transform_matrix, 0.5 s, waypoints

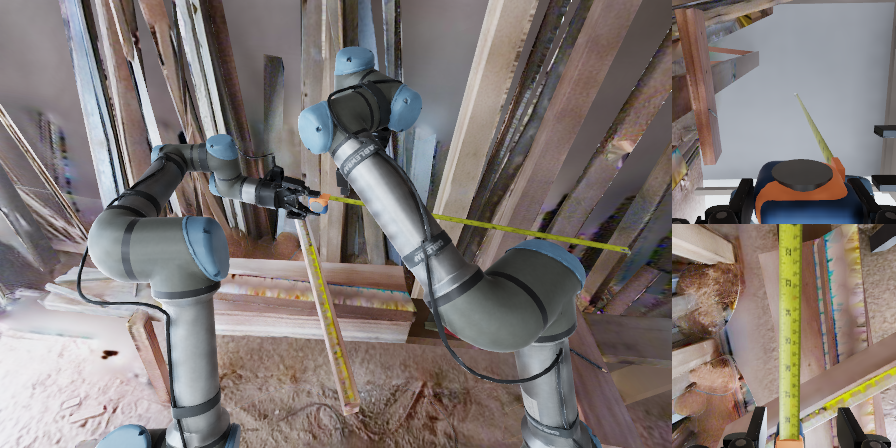R 591 5 535, 0 -2 -100, -99 16 -1, 50. L 611 85 442, -16 -99 2, 0 3 100, 64. Camera -80 -13 1085, 69 4 -72, 9 -100 3
right matrix: -0.156 -0.988 0.002 0.591 -0.987 0.156 -0.023 0.005 0.023 -0.006 -1.000 0.535; gripper: 0.050
left matrix: 0.987 -0.003 -0.163 0.611 -0.163 0.025 -0.986 0.085 0.007 1.000 0.024 0.442; gripper: 0.064

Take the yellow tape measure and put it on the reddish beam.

right matrix: -0.157 -0.988 0.000 0.600 -0.987 0.157 -0.026 0.020 0.026 -0.004 -1.000 0.528
left matrix: 0.987 -0.002 -0.163 0.611 -0.163 0.025 -0.986 0.085 0.006 1.000 0.025 0.442; gripper: 0.024
